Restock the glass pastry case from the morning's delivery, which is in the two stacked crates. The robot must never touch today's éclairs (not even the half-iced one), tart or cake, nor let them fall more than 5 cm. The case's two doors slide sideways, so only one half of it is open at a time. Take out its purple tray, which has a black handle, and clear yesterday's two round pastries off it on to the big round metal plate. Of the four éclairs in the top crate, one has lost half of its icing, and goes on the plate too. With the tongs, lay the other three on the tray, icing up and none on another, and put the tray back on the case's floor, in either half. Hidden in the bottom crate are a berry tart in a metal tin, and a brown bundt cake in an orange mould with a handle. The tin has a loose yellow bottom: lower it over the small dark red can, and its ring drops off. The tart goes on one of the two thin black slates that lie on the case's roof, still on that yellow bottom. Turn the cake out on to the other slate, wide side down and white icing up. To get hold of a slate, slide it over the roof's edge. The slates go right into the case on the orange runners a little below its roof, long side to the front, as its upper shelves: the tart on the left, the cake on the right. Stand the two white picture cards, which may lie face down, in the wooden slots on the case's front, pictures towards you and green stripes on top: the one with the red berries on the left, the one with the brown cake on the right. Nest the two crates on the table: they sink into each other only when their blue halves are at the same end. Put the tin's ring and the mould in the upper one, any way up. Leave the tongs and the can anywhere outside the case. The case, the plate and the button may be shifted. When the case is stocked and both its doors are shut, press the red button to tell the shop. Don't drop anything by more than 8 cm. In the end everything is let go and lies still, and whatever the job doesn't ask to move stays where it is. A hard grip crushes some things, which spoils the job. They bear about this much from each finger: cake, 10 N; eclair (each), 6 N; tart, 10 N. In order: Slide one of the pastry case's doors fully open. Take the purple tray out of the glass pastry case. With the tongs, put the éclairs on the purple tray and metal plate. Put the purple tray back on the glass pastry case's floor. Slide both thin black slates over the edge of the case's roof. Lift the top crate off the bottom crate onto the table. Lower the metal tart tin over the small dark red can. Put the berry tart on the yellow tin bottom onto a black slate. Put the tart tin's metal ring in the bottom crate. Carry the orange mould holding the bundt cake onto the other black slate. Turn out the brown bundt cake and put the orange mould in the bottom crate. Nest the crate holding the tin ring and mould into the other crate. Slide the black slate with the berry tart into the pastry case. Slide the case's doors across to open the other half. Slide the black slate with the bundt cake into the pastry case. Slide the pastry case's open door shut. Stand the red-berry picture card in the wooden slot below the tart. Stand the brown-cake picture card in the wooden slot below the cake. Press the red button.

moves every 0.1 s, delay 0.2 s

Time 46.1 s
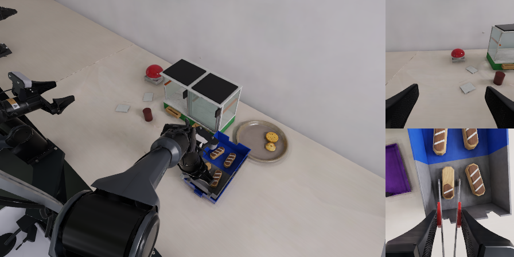C551 R499653326515598514569500427034 L384630393556526579579510440100

R500500500500500500495
R500500500500500500495
R500500500500500500493
R500500500500500500495
hold
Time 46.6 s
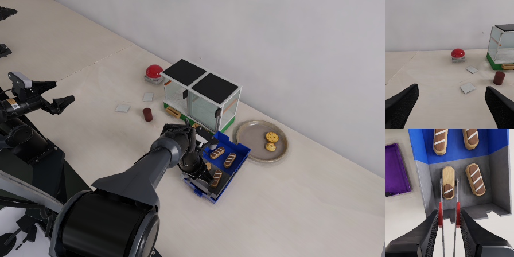C551 R499653326515598514569500427028 L384630393556526579579510440100

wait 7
R500487500
R500473500
R504460504501498499500
R507452509502496499500
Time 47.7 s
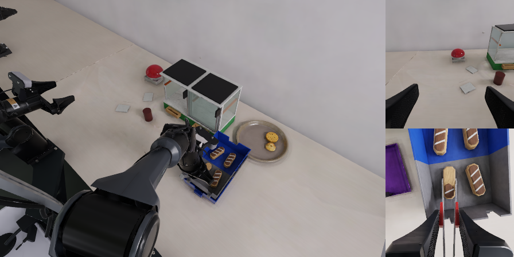C551 R499651326515598514569500427027 L384630393556526579579510440100

R516460517503495498500
R523469524504494498500
R526478525504495497500
R530485524503496498500
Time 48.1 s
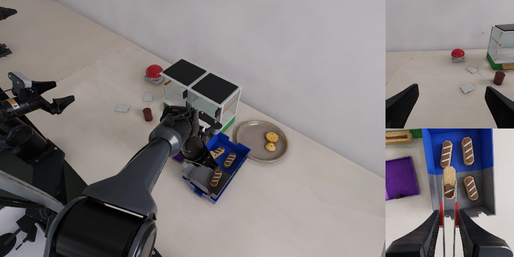C551 R503638332517597518573500431027 L384630393556526579579510440100

R532489524502498499500
R533491522502500499500
R535492521502500499500
R536492520503501499500
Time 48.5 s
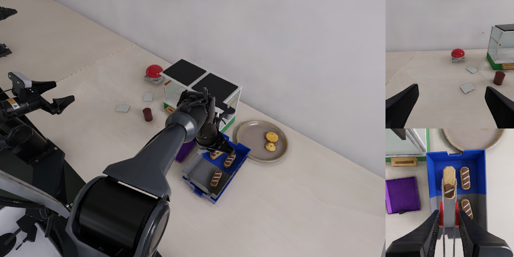C551 R514636340519596521575500434027 L384630393556526579579510440100

R536492518503501499500
R537494517503501499500
R538496518
R537497516503500499500
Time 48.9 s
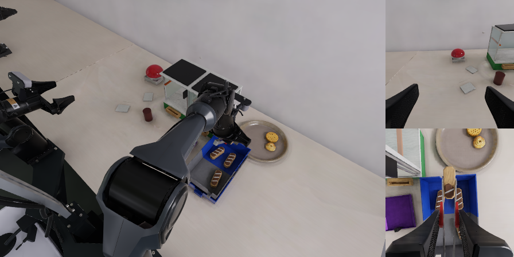C551 R527635348522595524574499433027 L384630393556526579579510440100

R535501519
R534505522
R532506524503499499500
R528511524
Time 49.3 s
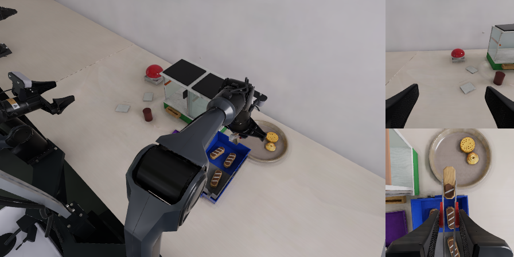C551 R539638355523594525575499433027 L384630393556526579579510440100

R525514526502498500500
R523513527
R522515526502498499500
R520515522
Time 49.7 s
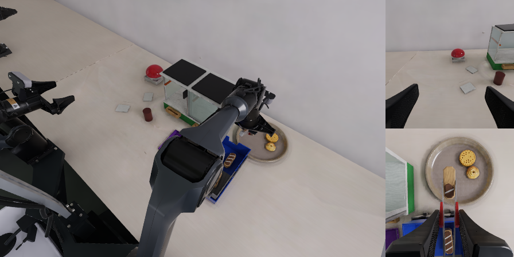C551 R546644362523594526576499435027 L384630393556526579579510440100

R517513517
R514510514502499500500
R512506511
R511503510
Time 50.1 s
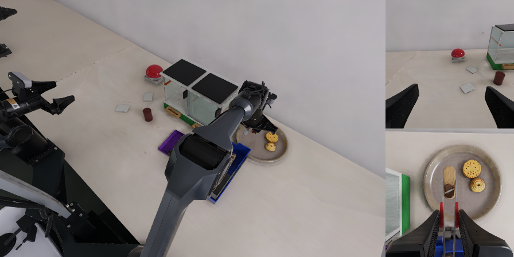C551 R551651368523594526577499436027 L384630393556526579579510440100

R510501509
R507498506
R506498504502500500500
R505498503
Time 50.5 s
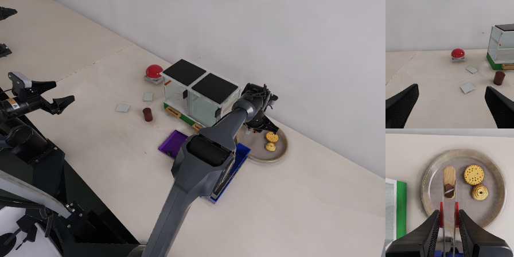C551 R554655371523593527577499436027 L384630393556526579579510440100

R506499504
R507499505
R507497505
R506495503
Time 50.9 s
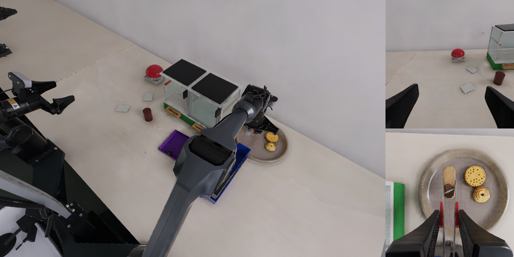C551 R554657372523594526577499437027 L384630393556526579579510440100

R504493502
R503491501
R503491501
R503491501
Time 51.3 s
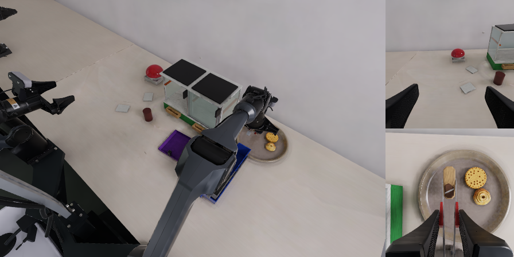C551 R555658373523594526577499437027 L384630393556526579579510440100

R503491501
R503492501
R502494500
R500496500
R499498499
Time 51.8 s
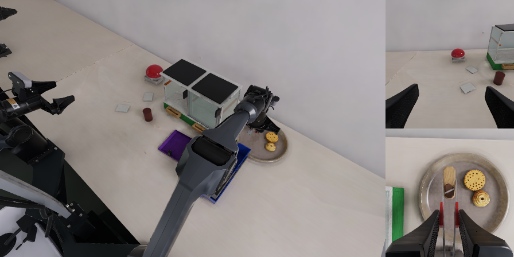C551 R556657373523593528577500436027 L384630393556526579579510440100

hold
hold
hold
hold
hold
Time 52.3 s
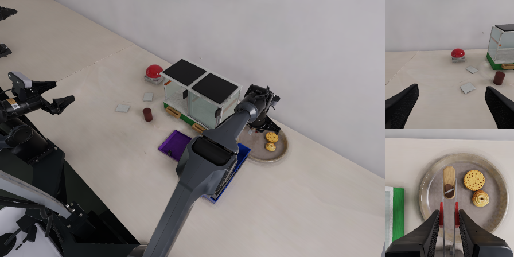C551 R556656373523593528577500436027 L384630393556526579579510440100

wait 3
R500507500500499500500
R500512500
R500514500
R501513501
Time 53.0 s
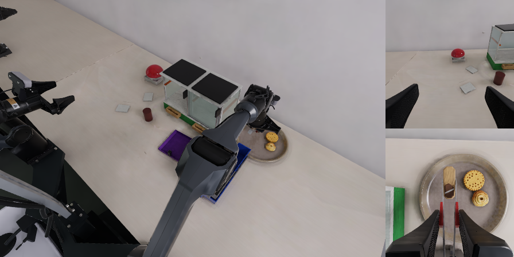C551 R555658373523593528578500437027 L384630393556526579579510440100

R502510502
R502510503
R503511502
R502513502
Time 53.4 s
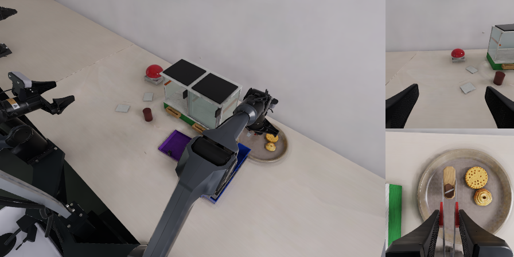C551 R555660373523593528578500437027 L384630393556526579579510440100

R502514501
R502512501
R502510501
R501508501
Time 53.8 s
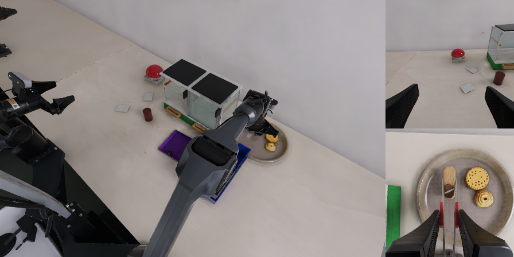C551 R555661373523593529578500437027 L384630393556526579579510440100

R501508501
R501508501
R501507501
R501504500
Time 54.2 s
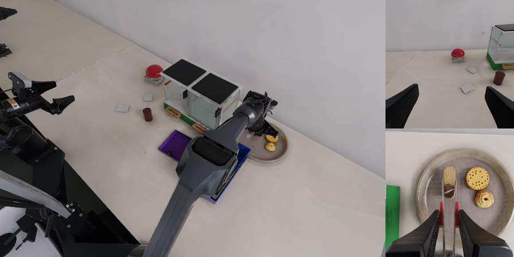C551 R555662373523593529578500437027 L384630393556526579579510440100

hold
hold
hold
hold
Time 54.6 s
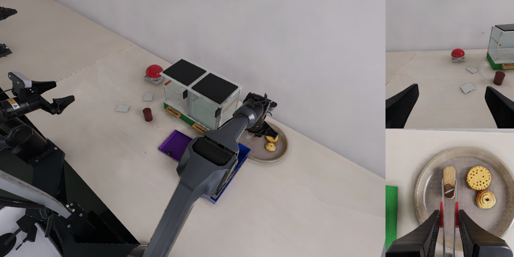C551 R556663373523593529578500437027 L384630393556526579579510440100

hold
R500500500500500500506
R500500500500500500506
hold
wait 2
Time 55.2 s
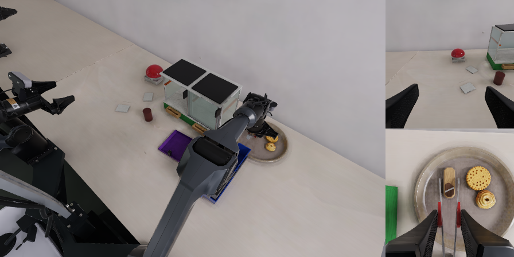C551 R556663373523593529578500437032 L384630393556526579579510440100

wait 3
R499487499
R498474499
R490462489498499501500
R483452480497498501500
R477455472497497502500
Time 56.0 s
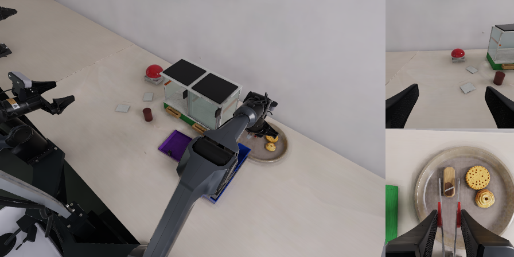C551 R555660372522593528578500437032 L384630393556526579579510440100

R473466468496496503500
R472477469495496503500
R472482468494496503500
R471482467495496503500
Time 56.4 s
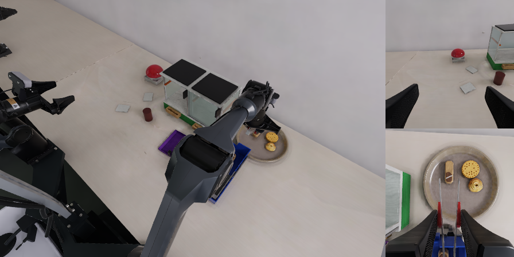C551 R548646362520595526579500439032 L384630393556526579579510440100

R473482468495496503500
R472485467495496503500
R470488465495495503500
R471492467496495503500
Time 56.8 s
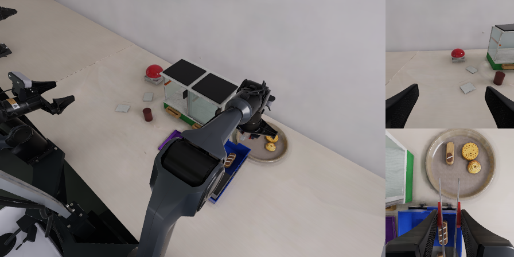C551 R541641353517596523581499442032 L384630393556526579579510440100

R472496469496494503500
R475499473496494503500
R478501477497494502500
R482502481498494502500
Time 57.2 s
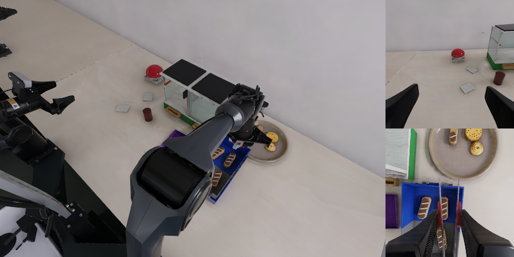C551 R532639342513597519584499446032 L384630393556526579579510440100

R485502485499495501500
R488502489499495500500
R490501491500496500500
R493500494
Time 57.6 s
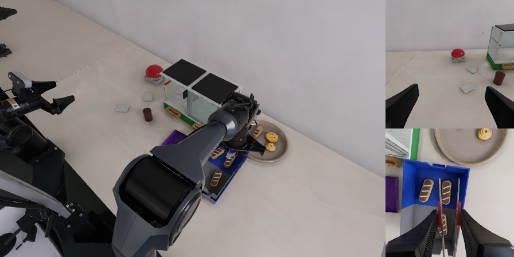C551 R528640337511598518587500450032 L384630393556526579579510440100

R494500496
R494500496500497500500
R493501495500497500500
R493501494500497500500
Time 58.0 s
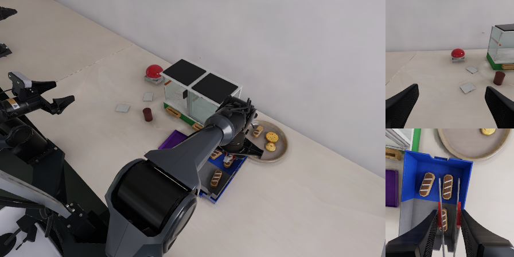C551 R526641335510598518588500452032 L384630393556526579579510440100

R494500496
R496499498
R497498500
R498498500
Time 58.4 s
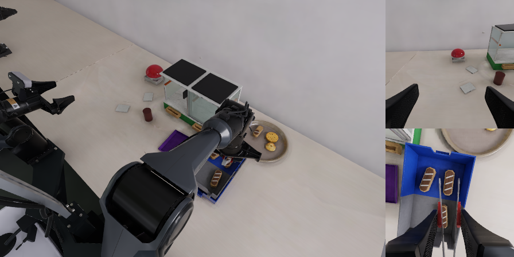C551 R525642333509598517589500454032 L384630393556526579579510440100

R498498500
R498498500
R498498501
hold
hold
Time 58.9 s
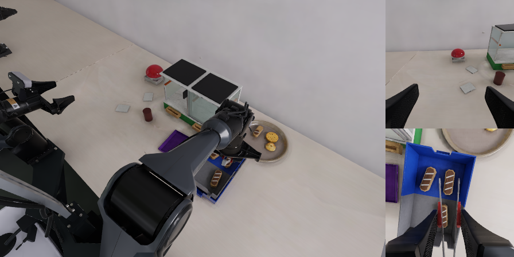C551 R524641333510598518589500454032 L384630393556526579579510440100

hold
R498506500500504501500
R496512501500508501500
R495517502500510501500
R496519503500511500500
R499515502499508500500
R501515501499505499500
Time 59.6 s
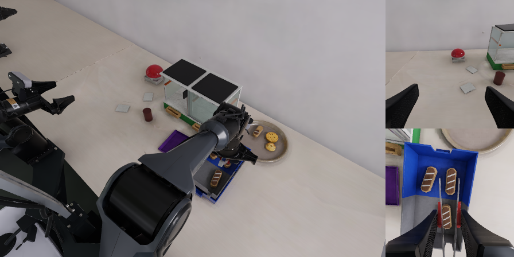C551 R522644334510598518585501447032 L384630393556526579579510440100

R501515500
R501515499
R501513499
R501512500
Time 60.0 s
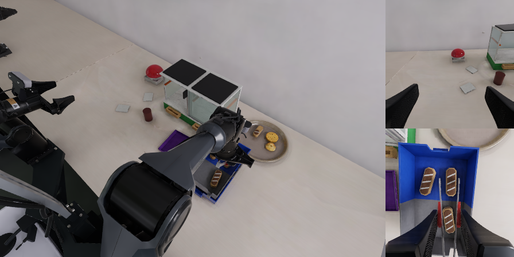C551 R522648334511598518583501444032 L384630393556526579579510440100

R502513500
R502514500
R501513499
R501510499
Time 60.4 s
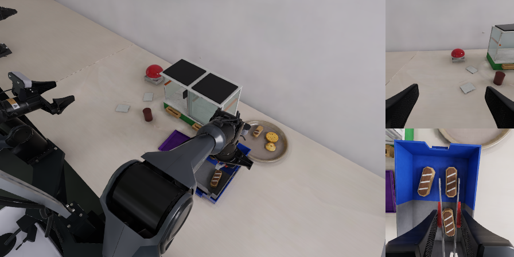C551 R522650334511598518583501444032 L384630393556526579579510440100

R501507499
R501506499
R501506499
R501505499
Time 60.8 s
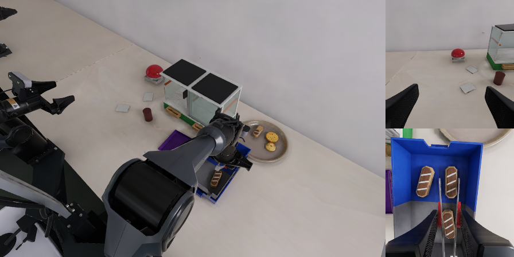C551 R522652334511598518583501444032 L384630393556526579579510440100

R500503500
R500501500
hold
hold
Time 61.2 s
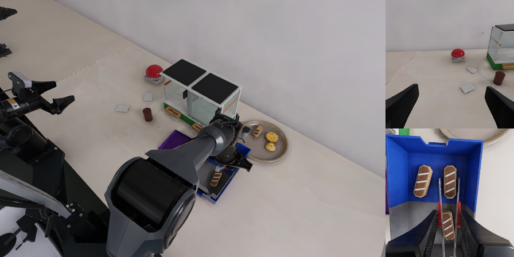C551 R523653334512598517582500443032 L384630393556526579579510440100

R500500500500500500495
R500500500500500501495
R500500500500500501493
hold
hold
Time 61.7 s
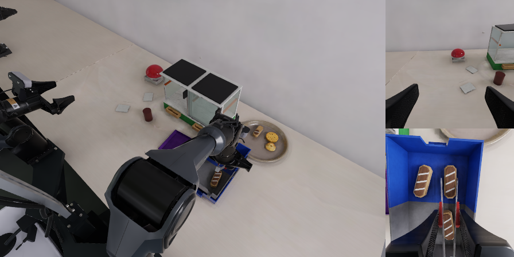C551 R523653334511598517582500443027 L384630393556526579579510440100

hold
hold
hold
hold
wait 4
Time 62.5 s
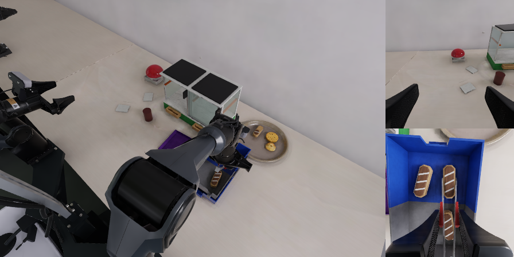C551 R522653334511598517583500444027 L384630393556526579579510440100

hold
R500486500
R500472500
R493461505
R486455510
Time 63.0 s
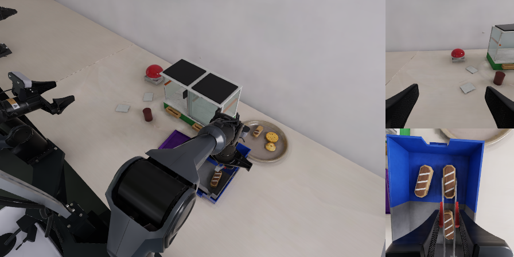C551 R523651334511598516583500444027 L384630393556526579579510440100

R476464516
R468474521501500499500
R467483521
R466490520
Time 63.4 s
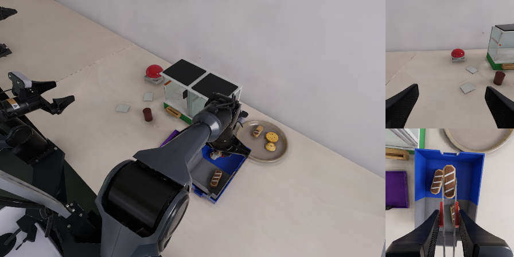C551 R516639339509598517583501445027 L384630393556526579579510440100

R466495521
R467499520
R467505520
R466509519500501499500
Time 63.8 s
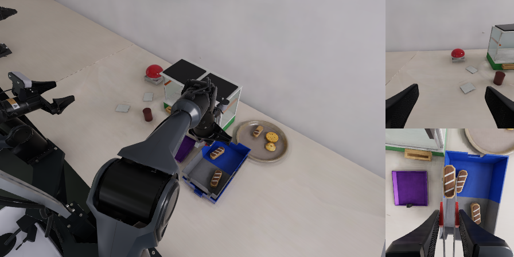C551 R504637346510598517584501445027 L384630393556526579579510440100

R467511518
R467512518
R466512519
R467512520503501499500
